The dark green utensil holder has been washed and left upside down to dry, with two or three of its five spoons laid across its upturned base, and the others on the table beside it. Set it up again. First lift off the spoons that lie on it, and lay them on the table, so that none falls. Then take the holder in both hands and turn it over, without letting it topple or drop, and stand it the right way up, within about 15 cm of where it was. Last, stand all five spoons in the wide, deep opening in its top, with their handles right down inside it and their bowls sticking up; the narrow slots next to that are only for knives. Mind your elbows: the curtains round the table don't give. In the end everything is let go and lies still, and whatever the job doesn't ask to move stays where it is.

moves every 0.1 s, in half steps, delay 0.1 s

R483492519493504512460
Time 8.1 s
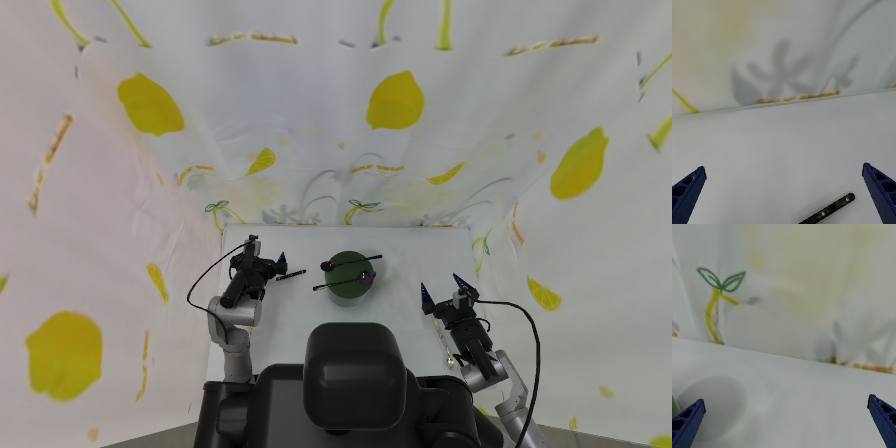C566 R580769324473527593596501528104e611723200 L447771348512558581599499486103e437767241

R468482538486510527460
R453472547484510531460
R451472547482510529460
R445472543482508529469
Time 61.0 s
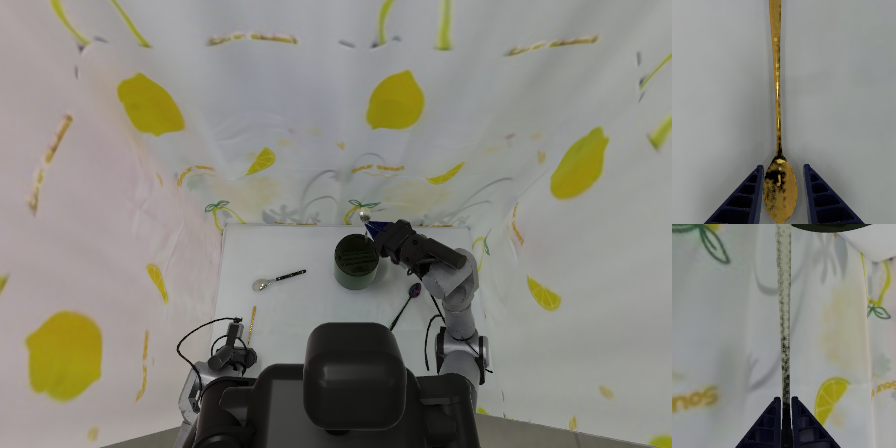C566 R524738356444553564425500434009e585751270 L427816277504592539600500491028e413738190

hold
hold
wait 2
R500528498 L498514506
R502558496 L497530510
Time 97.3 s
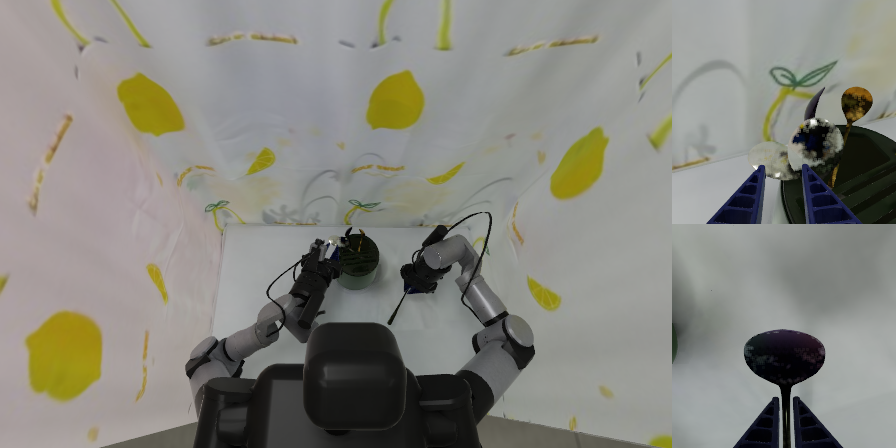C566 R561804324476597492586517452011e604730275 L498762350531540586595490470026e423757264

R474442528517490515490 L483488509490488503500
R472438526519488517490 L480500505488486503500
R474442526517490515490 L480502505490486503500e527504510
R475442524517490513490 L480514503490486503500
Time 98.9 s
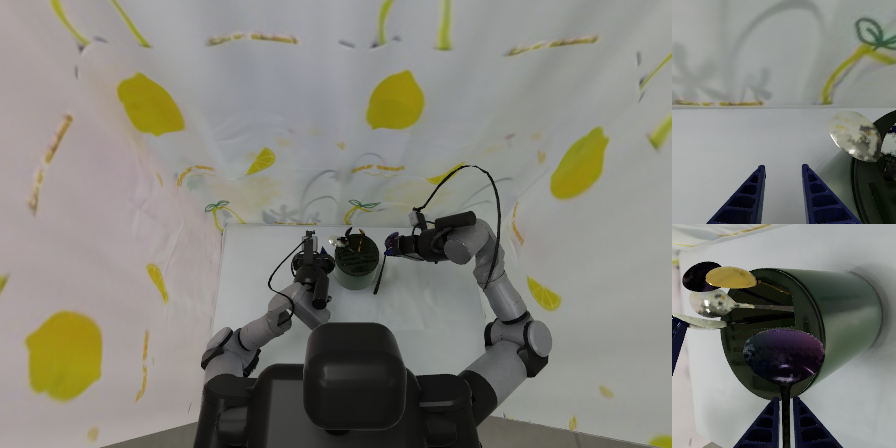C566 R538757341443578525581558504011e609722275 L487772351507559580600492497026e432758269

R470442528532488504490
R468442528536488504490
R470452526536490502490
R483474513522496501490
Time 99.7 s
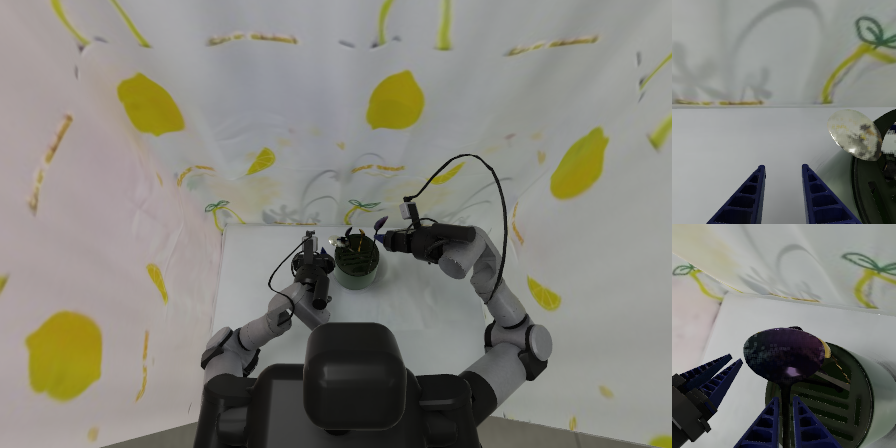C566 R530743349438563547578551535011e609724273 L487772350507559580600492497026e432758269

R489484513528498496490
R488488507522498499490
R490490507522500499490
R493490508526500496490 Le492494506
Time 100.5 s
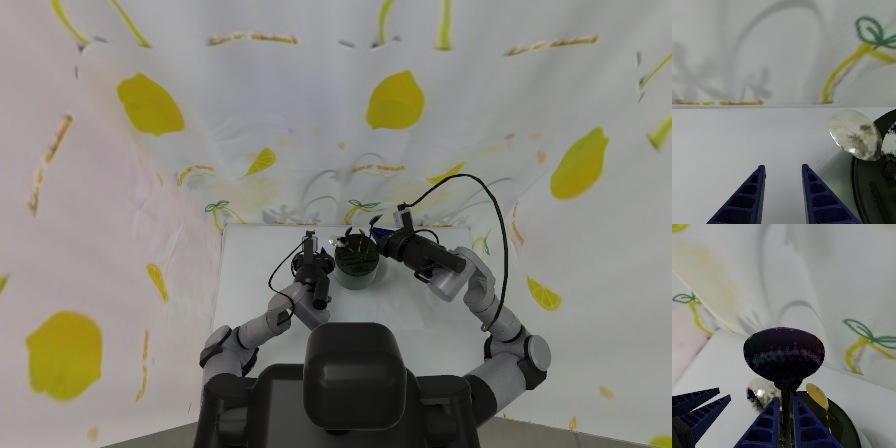C566 R527739353441545568581528551011e610731265 L487772350507559580600492497026e431757270

R492496500536500494490
R494500496536500492490
R498500496534502492490
R498500494534502492490
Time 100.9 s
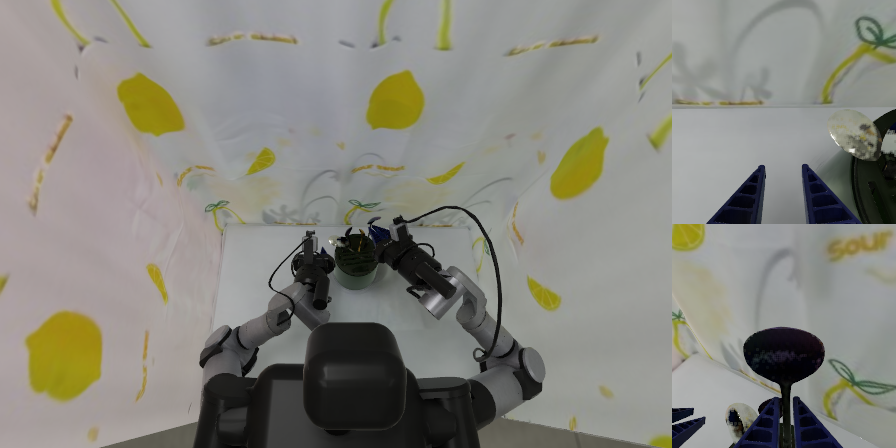C566 R526739354445529578583509555011e609738257 L487772350507559580600492497026e431757270

R500500496533502490490
R498504496518500495490
R498502496
hold
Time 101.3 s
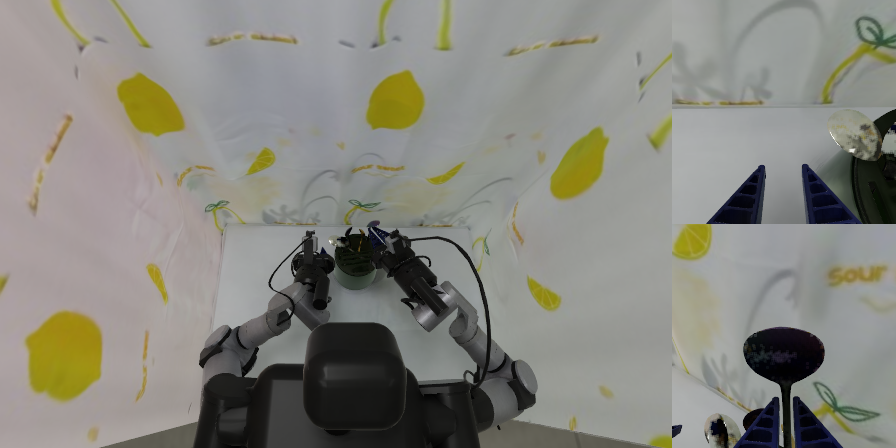C566 R526739353446519582583497555011e606744251 L487772350507559580600492497026e431757270

hold
hold
R500528504498500502490
R501558510496502502490
R503580512492502502490
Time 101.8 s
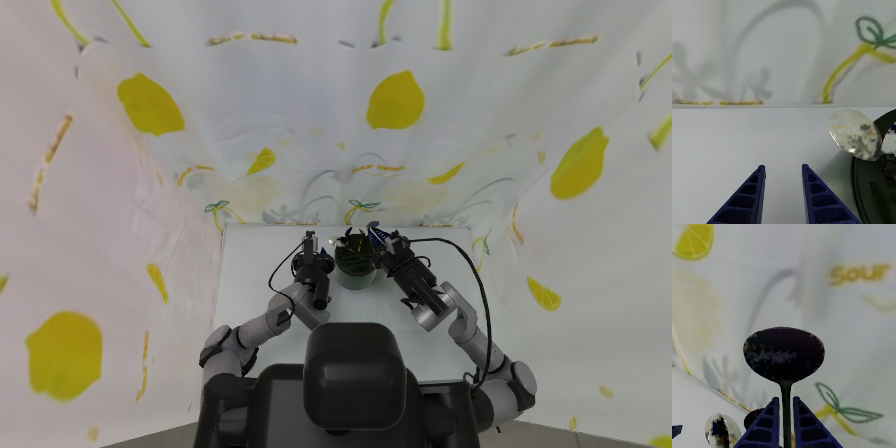C566 R526744354446519582583498555011e606745249 L487772350507559580600492497026e431757270

R500552506494500502490
R502554506
R500564506496500502490
R504578504492502500490
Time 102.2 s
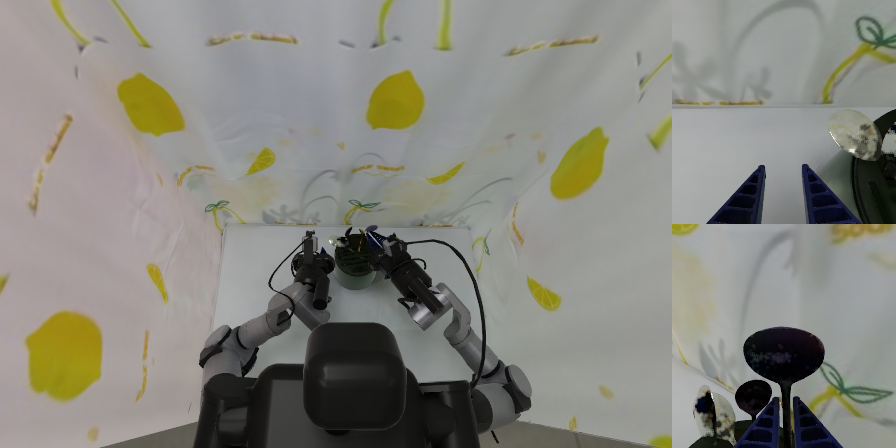C566 R526756355446521581583501555011e604748247 L487772350507559580600492497026e431757270

R504554504
R502544504494500502490
R502540504494500504490
R504538504494500502490
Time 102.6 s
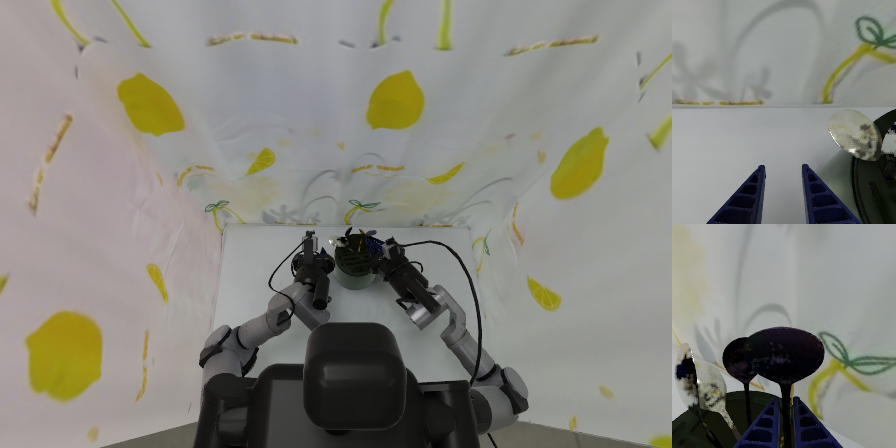C566 R526765356446523581583504555011e602749245 L487772350507559580600492497026e431757270

R504530504
R502524504496500502490
R502518504
R502514504
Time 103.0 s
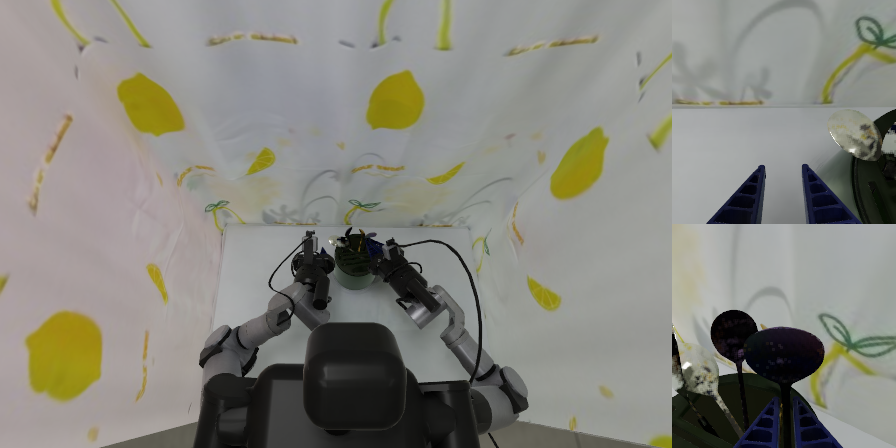C566 R527770356445524580583507555011e602749245 L487772350507559580600492497026e431757270

R502514502
R500512502498500500490
R500514502
R500512502498500502490
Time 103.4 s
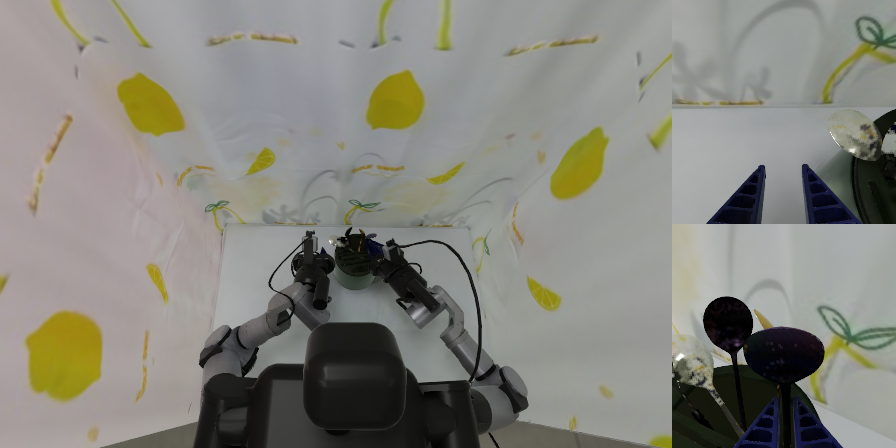C566 R527773357445525580583508555011e602749245 L487772350507559580600492497026e431757270

R500506502
hold
hold
hold
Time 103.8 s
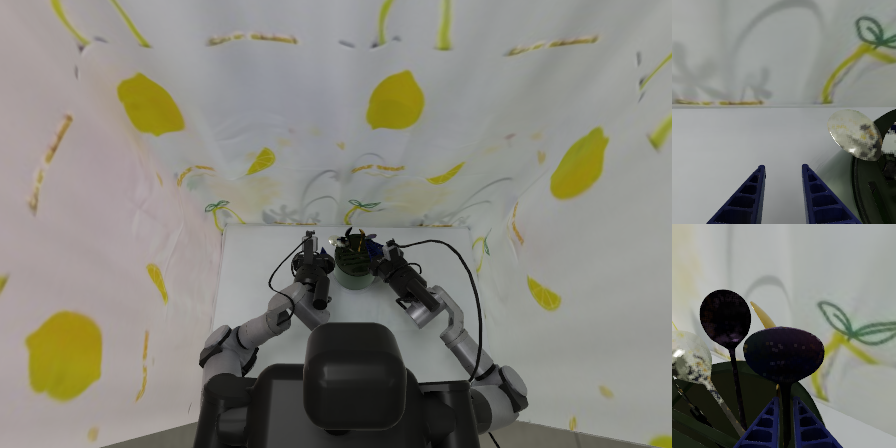C566 R527774357445525580583509555011e602749245 L487772350507559580600492497026e431757270

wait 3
R500500500500500500520
R500500500500500500520
R500498500500500500516
hold
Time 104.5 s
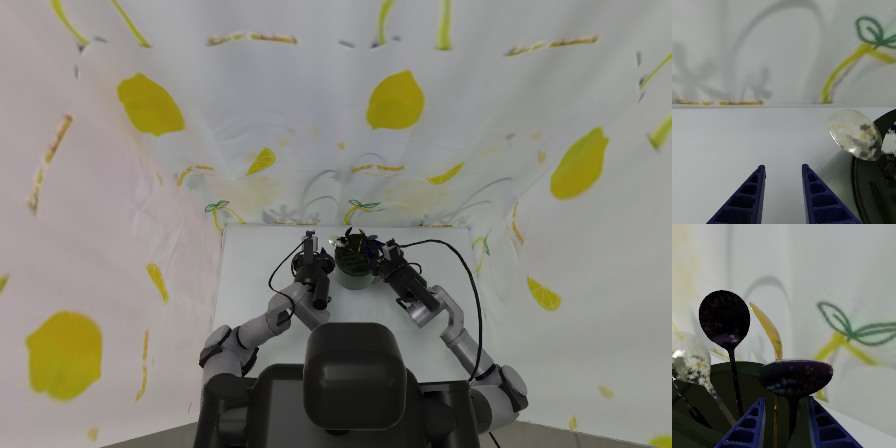C566 R527774357445525580583509555030e603749245 L487772350507559580600492497026e431757270

R517492477
R529488458
R528492460
R520490469
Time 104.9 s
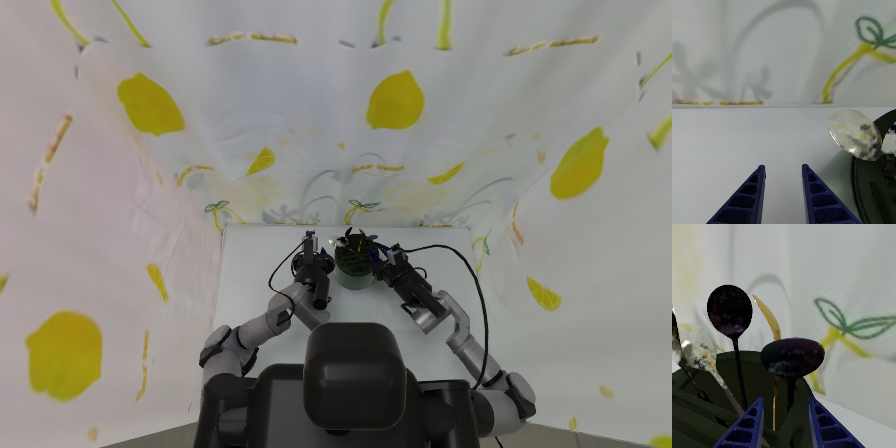C566 R531772351445525580583509555030e606746240 L487772350507559580600492497026e431757270

R518488471
R516488475
R515490479
R511492483
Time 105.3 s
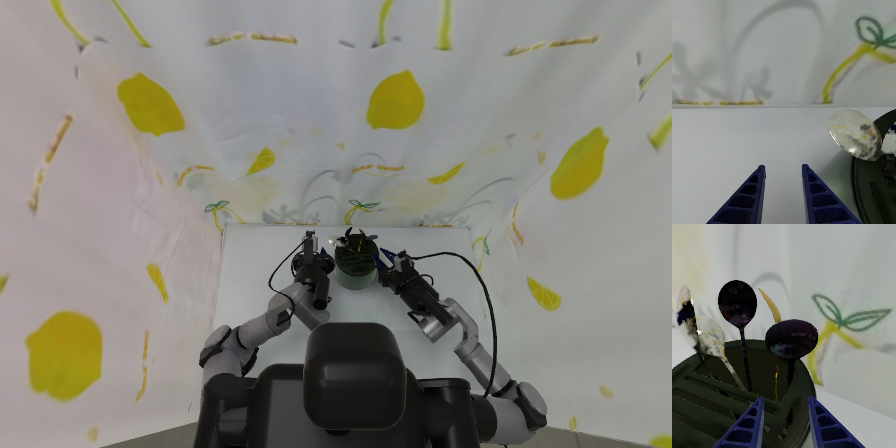C566 R534770346445525580583509555030e609743235 L487772350507559580600492497026e431757270

R509494485
R507494488
R507494490
R507496490
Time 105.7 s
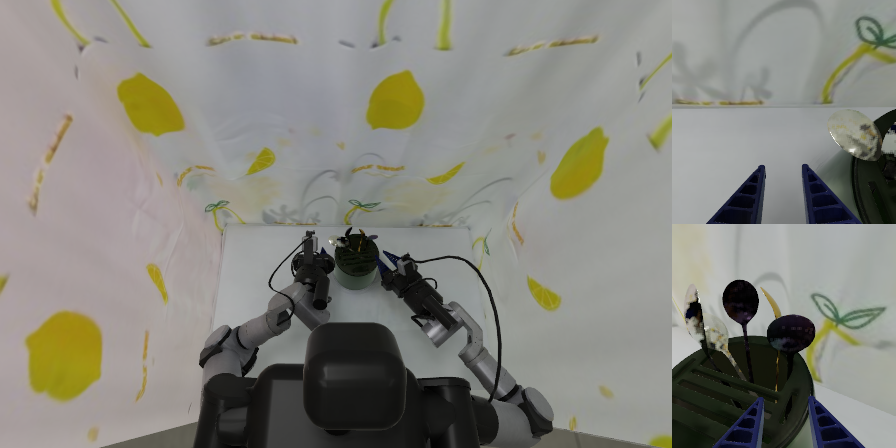C566 R536769344445525580583509555030e611741233 L487772350507559580600492497026e431757270

R507496490
R503496492
R502498496
hold
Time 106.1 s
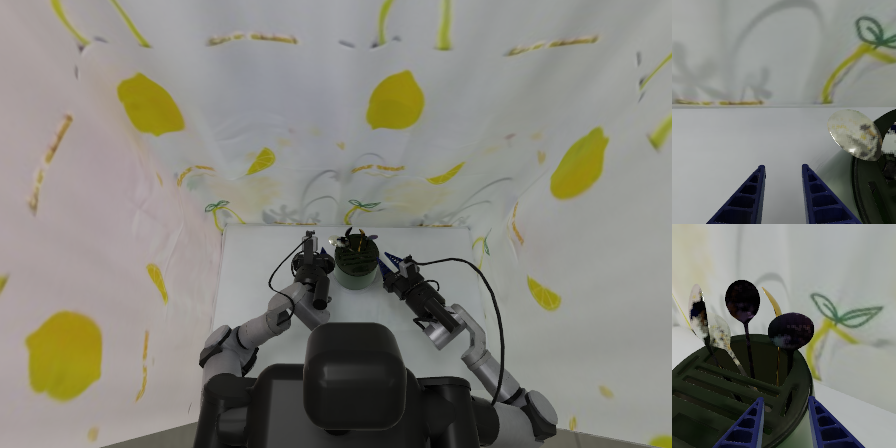C566 R537768343445525580583509555030e612740231 L487772350507559580600492497026e431757270

hold
hold
hold
hold
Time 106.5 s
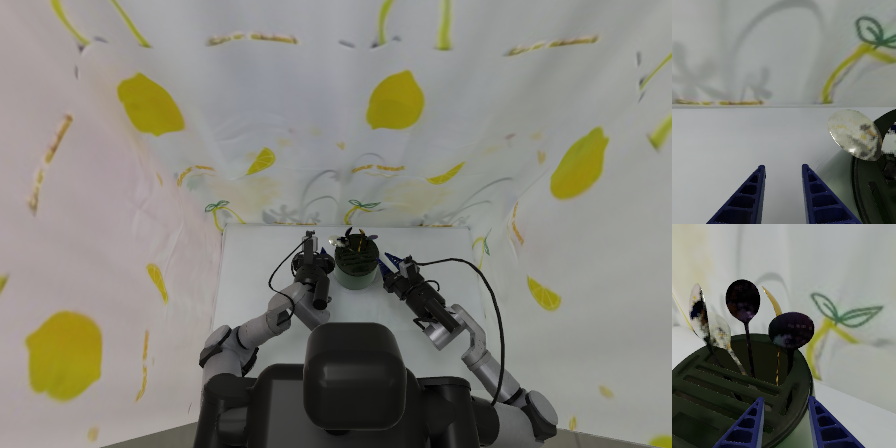C566 R537768342445525580583509555030e612740231 L487772350507559580600492497026e431757270

hold
hold
hold
hold
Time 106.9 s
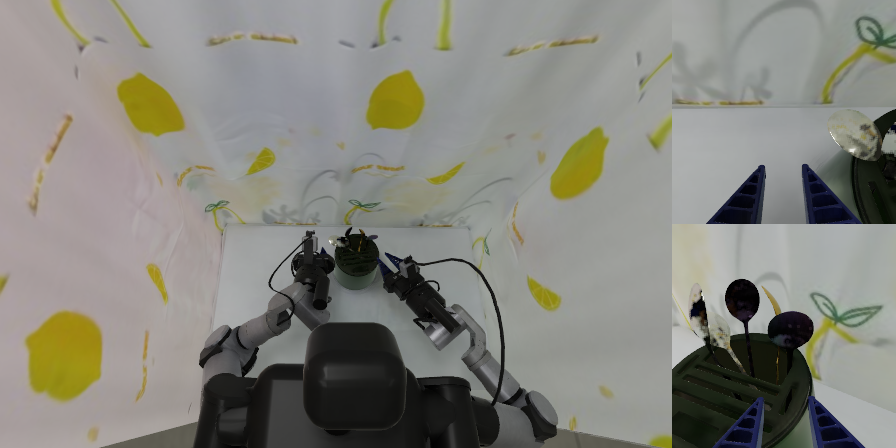C566 R537768342445525580583509555030e612740231 L487772350507559580600492497026e431757270

hold
hold
hold
hold
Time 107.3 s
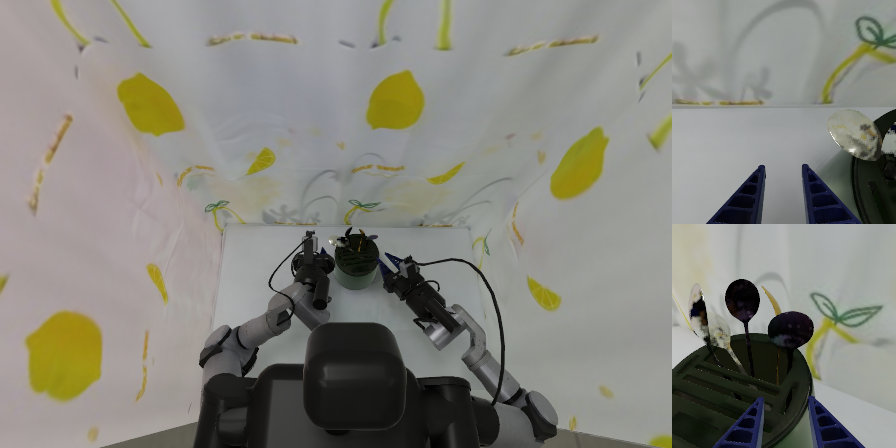C566 R537768342445525580583509555030e612740231 L487772350507559580600492497026e431757270

done
